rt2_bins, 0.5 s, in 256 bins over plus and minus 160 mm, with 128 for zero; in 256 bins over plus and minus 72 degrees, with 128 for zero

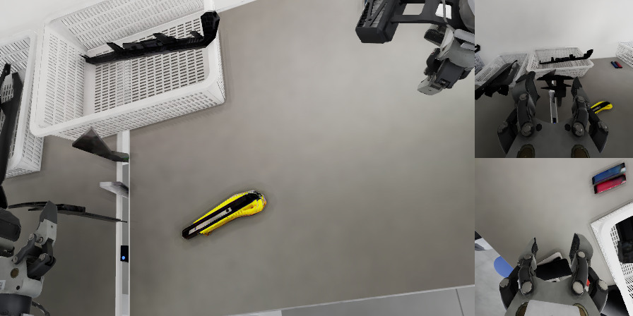R 505 -214 131, 12 39 -91, 95 -31 0, 66. L 261 305 246, 99 14 -7, 14 -99 -2, 65. Camera 161 -207 727, 32 38 -87, 12 -93 -36

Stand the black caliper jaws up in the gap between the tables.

0 128 128 128 128 128 128 115 126 137 125 128 127 134 203
